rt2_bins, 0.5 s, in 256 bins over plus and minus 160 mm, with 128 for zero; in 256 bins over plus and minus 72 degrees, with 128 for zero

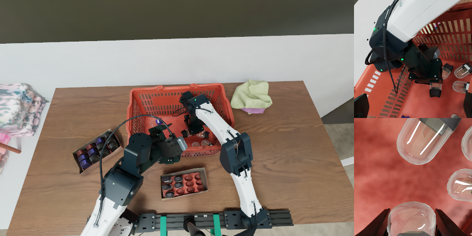R 406 -32 72, -7 4 -100, -95 -29 6, 40. L 274 58 337, 65 -63 -42, -75 -44 -50, 87. Camera 46 59 916, 46 -2 -89, -3 -100 0

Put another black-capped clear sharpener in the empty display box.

0 92 138 229 165 111 146 158 127 128 128 128 128 128 11
